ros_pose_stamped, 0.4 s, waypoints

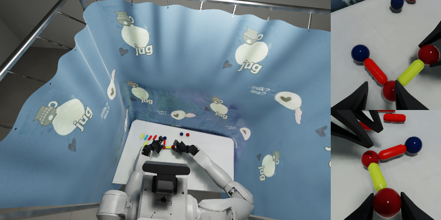R 448 -57 52, 25 72 -65, 94 -35 -2, 33. L 459 42 63, 49 -54 -69, -68 -73 10, 35. Camera 53 12 1400, 49 2 -87, 9 -100 2
right_pose: {position: {x: 0.4479, y: -0.0565, z: 0.0522}, orientation: {x: -0.748, y: -0.515, z: -0.338, w: 0.248}}
right_gripper: {position: 0.0333}
left_pose: {position: {x: 0.4587, y: 0.0417, z: 0.0629}, orientation: {x: 0.861, y: -0.317, z: 0.350, w: 0.186}}
left_gripper: {position: 0.0346}

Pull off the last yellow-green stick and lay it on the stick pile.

right_pose: {position: {x: 0.4812, y: -0.0630, z: 0.0594}, orientation: {x: -0.680, y: -0.599, z: -0.320, w: 0.277}}
right_gripper: {position: 0.0270}
left_pose: {position: {x: 0.4667, y: 0.0179, z: 0.0653}, orientation: {x: 0.840, y: -0.360, z: 0.342, w: 0.218}}
left_gripper: {position: 0.0359}
